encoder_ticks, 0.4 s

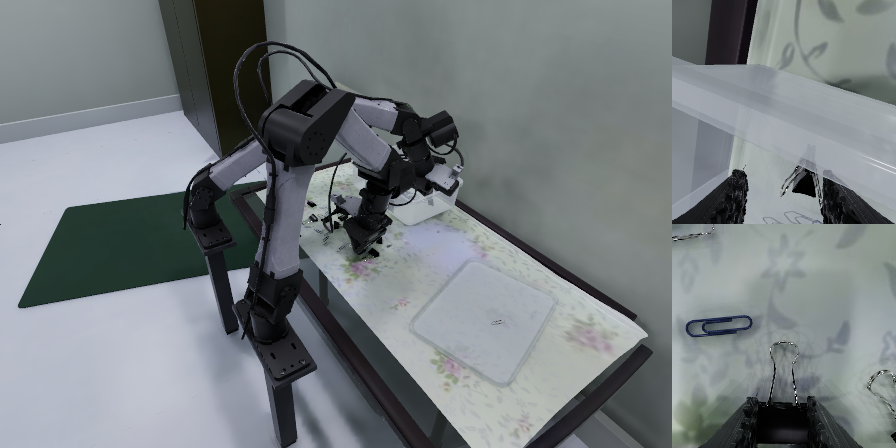R joints 16 105 61 -45 -14 -87, 286 -76 15, -5 23 -97, 98 22 0, 23. L joints -24 148 133 -50 -8 56, 560 -18 49, 45 -5 -89, -88 -22 -43, 36. Camera -153 -679 631, 42 69 -59, 85 -52 0
2231,3245,2737,1542,1887,1059,23,1780,3729,3567,1481,1962,2685,36

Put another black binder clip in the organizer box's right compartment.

2231,3245,2737,1542,1887,1059,0,1780,3650,3539,1488,1960,2685,37
